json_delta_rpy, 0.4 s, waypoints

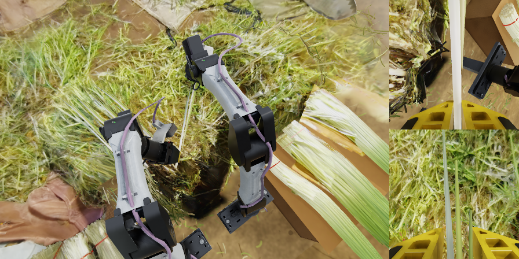R 505 -277 331, 47 -27 -84, -70 -70 -16, 24. L 268 -23 344, -40 -50 -77, -56 -53 64, 6. Camera 112 10 998, 29 -20 -94, -57 -82 0

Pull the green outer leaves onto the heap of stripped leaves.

{"right": {"position": {"x": -6.7, "y": 1.5, "z": 10.8}, "rotation": {"roll": -0.1, "pitch": -0.2, "yaw": -0.1}}, "left": {"position": {"x": 0.2, "y": -0.5, "z": -0.5}, "rotation": {"roll": 0.1, "pitch": 0.0, "yaw": -0.4}, "grip": 0.02}}
